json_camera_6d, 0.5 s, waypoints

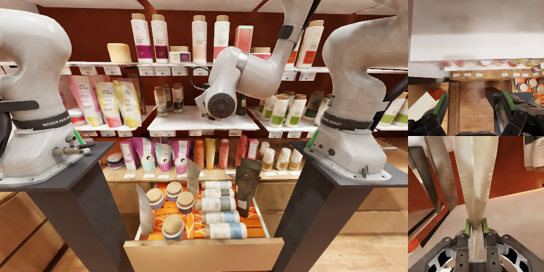R 68 -223 664, 8 -44 90, -97 -24 -3, 23. L -699 -354 432, -1 55 84, 100 -2 3, 91. Camera 851, 1 -89 -46
{"right": {"position": [0.068, -0.223, 0.664], "rotation": [-0.227, 0.868, 0.442, -0.971, -0.237, -0.034], "gripper": 0.023}, "left": {"position": [-0.699, -0.354, 0.432], "rotation": [-0.037, -0.835, 0.548, 0.999, -0.025, 0.030], "gripper": 0.091}}

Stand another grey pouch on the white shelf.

{"right": {"position": [0.074, -0.260, 0.756], "rotation": [-0.016, 0.886, 0.464, -0.997, -0.051, 0.063], "gripper": 0.000}, "left": {"position": [-0.699, -0.354, 0.432], "rotation": [-0.037, -0.835, 0.548, 0.999, -0.025, 0.030], "gripper": 0.091}}
